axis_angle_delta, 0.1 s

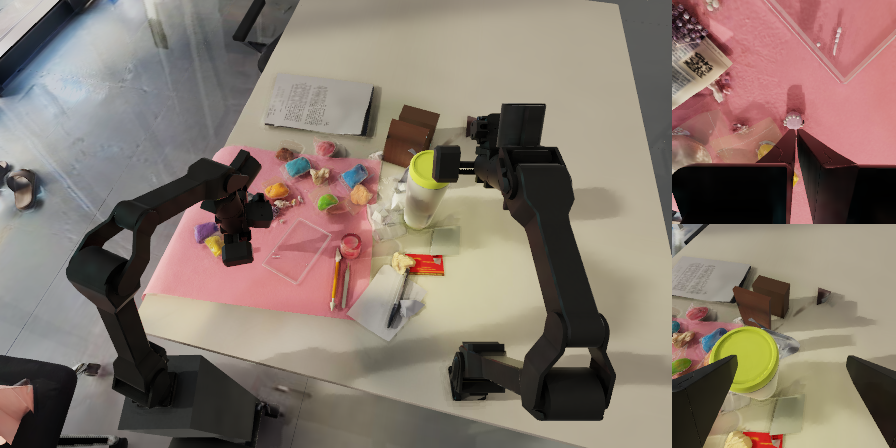R 357 -317 283, 76 -2 -65, -3 -100 1, 86. L 317 167 48, 0 -1 -100, -98 -18 0, 0. Camera -125 -46 856, 51 -1 -86, -2 -100 0

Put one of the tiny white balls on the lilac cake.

right position: 0.0 0.0 0.0
left position: -0.1 0.1 -0.3; rotation: 0.57 -0.10 0.81 0.2; gripper: 0.0
